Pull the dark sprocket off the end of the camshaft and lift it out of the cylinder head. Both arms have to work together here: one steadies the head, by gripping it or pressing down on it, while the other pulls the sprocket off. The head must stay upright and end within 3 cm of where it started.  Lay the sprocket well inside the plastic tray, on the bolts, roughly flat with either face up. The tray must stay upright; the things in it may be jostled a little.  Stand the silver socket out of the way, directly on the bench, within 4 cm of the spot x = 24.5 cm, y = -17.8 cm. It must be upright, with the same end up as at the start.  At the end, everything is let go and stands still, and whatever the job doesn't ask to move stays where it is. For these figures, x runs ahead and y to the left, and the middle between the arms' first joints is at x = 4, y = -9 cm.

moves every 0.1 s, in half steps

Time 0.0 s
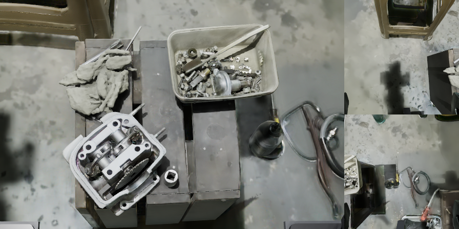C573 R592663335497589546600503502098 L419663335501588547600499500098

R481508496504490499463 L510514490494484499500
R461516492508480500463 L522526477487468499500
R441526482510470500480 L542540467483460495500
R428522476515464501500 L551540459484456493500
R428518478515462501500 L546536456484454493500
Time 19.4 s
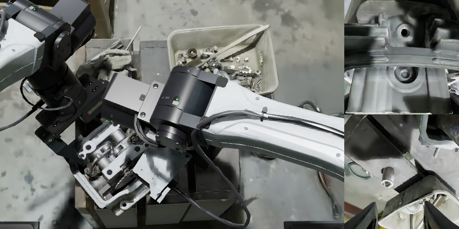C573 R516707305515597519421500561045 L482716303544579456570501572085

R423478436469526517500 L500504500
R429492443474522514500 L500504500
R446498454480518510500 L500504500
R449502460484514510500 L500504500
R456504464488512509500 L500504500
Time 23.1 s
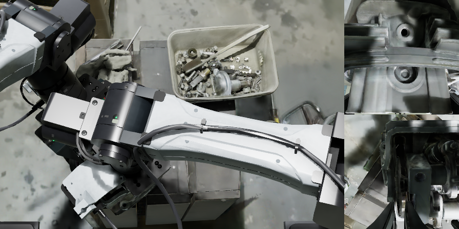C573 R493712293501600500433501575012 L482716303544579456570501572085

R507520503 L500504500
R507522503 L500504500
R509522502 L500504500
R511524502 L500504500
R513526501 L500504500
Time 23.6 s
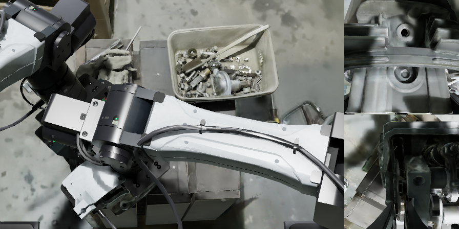C573 R493713293500600500433500575012 L482716303544579456570501572085

R513526501 L500504500
R513526501 L500504500
R513526501 L500504500
R513526501 L500504500
R513526501 L500504500
R513526501 L500504500
R513526501 L500504500
R513526501 L500504500
R513526501499498494500 L500504500
R513526501499498494500 L500504500
R513526501 L500504500
R513526501 L500504500
R513526501 L500504500
R513514501 L500504500
R515502501 L500504500
R514496499 L500504500
R512492500 L500504500
R512492500 L500504500
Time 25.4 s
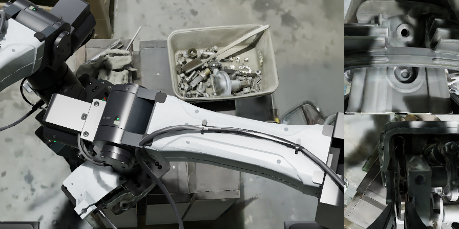C573 R493712293500600500433500575012 L482716303544579456570501572085

R510494500 L500504500
R510498500 L500504500
R510498500 L500504500
R508498500 L500504500
R504498501 L500504500
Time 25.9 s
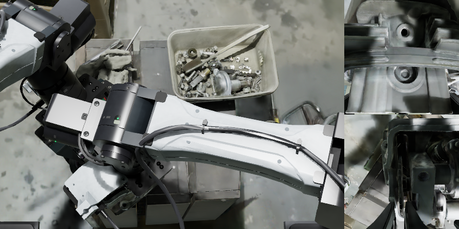C573 R494712292501600500433501574012 L482716303544579456570501572085

L500504500
L500504500
L500504500
L500504500
L500504500
L500504500
L500504500
R500506502 L500504500
R500510500 L500504500
R500516500 L500504500
R500522500 L500504500
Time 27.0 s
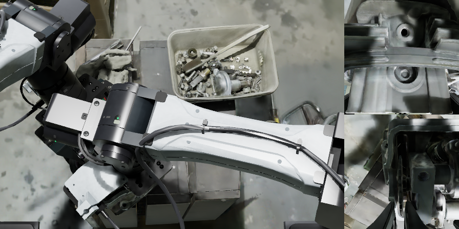C573 R494712292501600500432501574012 L482716303544579456570501572085

R502528500 L500504500
R504530499 L500504500
R502524500 L500504500
R502518502 L500504500
R500514502 L500504500
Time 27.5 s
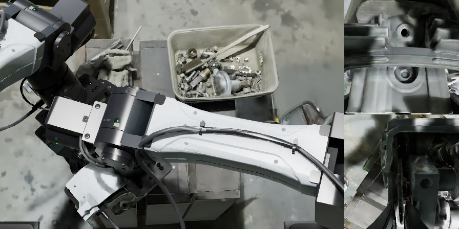C573 R494714292501600500432501574012 L482716303544579456570501572085

R502514500 L500504500
R504514499 L500504500
R506514499 L500504500
R504510499 L500504500
R502504500 L500504500
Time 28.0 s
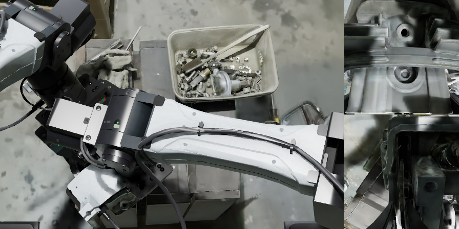C573 R495716292502600500432501574012 L482716303544579456570501572085

L500504500
L500504500
L500504500
L500504500
L500504500
L500504500
R500500500500500500488 L500504500
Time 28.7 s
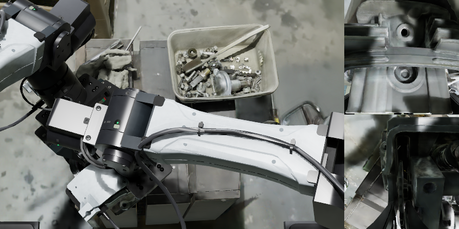C573 R494716293501600500432501574007 L482716303544579456570501572085

R500500500500500500488 L500504500
L500504500
R504500497 L500504500
R504500497 L500504500
R505500497 L500504500
R507500494 L500504500
R509500492 L500504500
R512500489 L500504500
R514500489 L500504500
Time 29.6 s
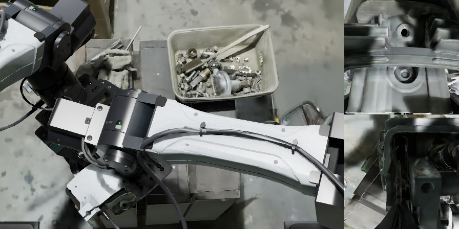C573 R494716293500600501432499574003 L482716303544579456570501572085

R516500489 L500504500
R514500489 L500504500
R514500489 L500504500
R514500489 L500504500
R514500489 L500504500
R514500489 L500504500
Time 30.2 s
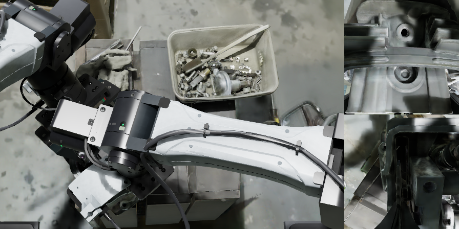C573 R495716292499600501432499574003 L482716303544579456570501572085

R512500491 L500504500
R511500494 L500504500
R504496497 L500504500
R504496497 L500504500
R504496497 L500504500
R504496497 L500504500
R504496497 L500504500
R504496497 L500504500
R504496497 L500504500
R504496497 L500504500
R504496497 L500504500
R504496497 L500504500
R511484496499500494498 L500504500
R521470494496500491498 L500504500
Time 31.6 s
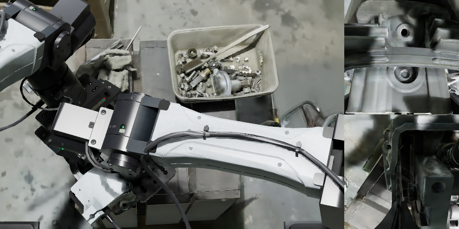C573 R496716292501600501433500574003 L482716303544579456570501572085

R523450493498500490498 L500504500
R523438493498498490498 L500504500
R521430502499498494498 L498504500
R519426510502496500498 L498504500
R516426536511494512498 L498504500
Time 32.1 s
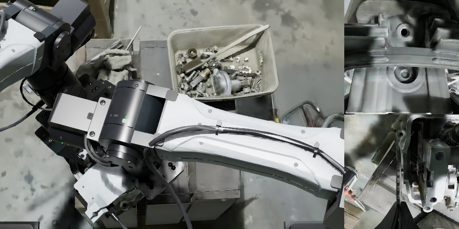C573 R500704290507600499433505574003 L482716303544578456570500572085

R493426565523492532498 L498504500
R477436586534492548498 L498504500
R472452600542492553498 L498504500
R470478602546490554498 L498504500
R463490606548490555498 L498504500
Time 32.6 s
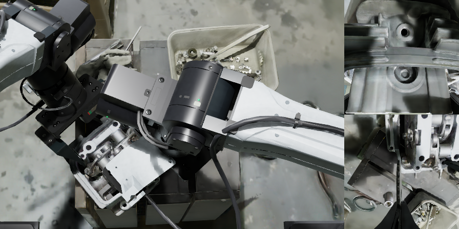C573 R507696298491599510432486572003 L482716303544578456570500572085

R464490610551488559498 L498504500
R464480612556488562498 L498504500
R464472614558488563498 L498504500
R465464616561488565498 L498504500
R465460618561488565498 L498504500
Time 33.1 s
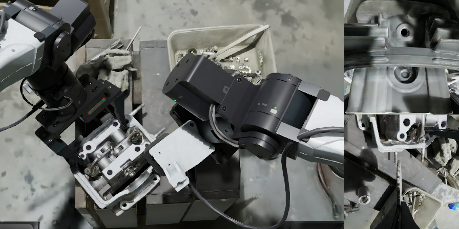C573 R515701309469591527435459564003 L482716303544578456570500572085

R469456617562488565498 L498504500
R477458613560486561498 L498504500
R482462610559486557498 L498504500
R487468603551490547498 L498504500
R484468591545492538498 L498504500
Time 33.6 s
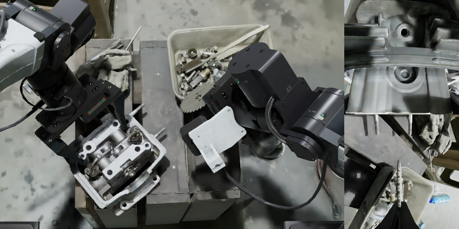C573 R523708321452579539444439556003 L482716303544578456570500572085

R480464582539494531498 L498504500
R479462574538496527498 L498504500
R482462569536496525498 L498504500
R480460563534498524498 L498504500
R480460561531498522498 L498504500
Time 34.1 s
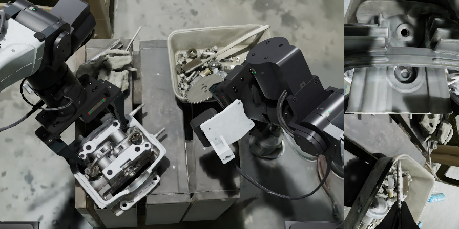C573 R526712325449575541446434553003 L482716303544578456570500572085

R478458560531498522498 L498504500
R478460562531498520498 L498504500
R482464561530498518498 L498504500
R482466561530498518498 L498504500
R484470559530498518498 L498504500
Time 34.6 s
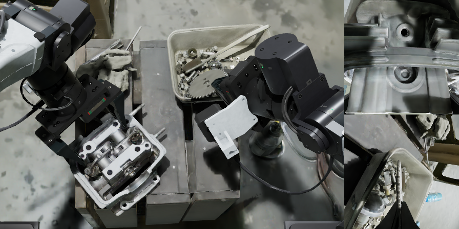C573 R527713328447573543448432551003 L482716303544578456570500572085

R481468555530500516498 L498504500
R478464552530498516498 L498504500
R476458552528500517498 L498504500
R476458552528500515498 L498504500
R478460550528500515498 L498504500
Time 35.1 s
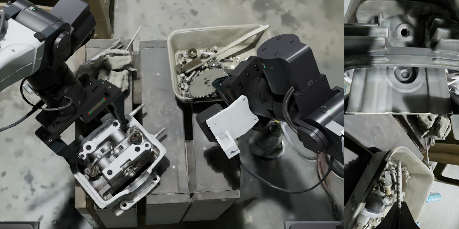C573 R527713328446572543448431551003 L482716303544578456570500572085

R478460550528500515498 L498504500
R477458548528500515498 L498504500
R478456541526500515498 L498504500
R479460535521500514498 L498504500
R483464528519500512498 L498504500
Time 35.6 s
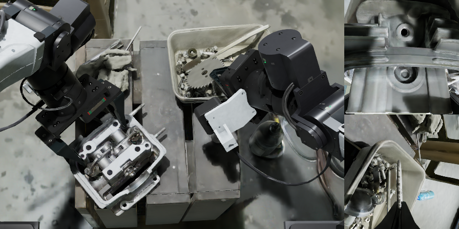C573 R526712332444568547450427546003 L482716303544578456570500572085

R486470521515500511498 L498504500
R489476517512500508498 L498504500
R492482512508500507498 L498504500
R495490505 L498504500
R496496503 L498504500
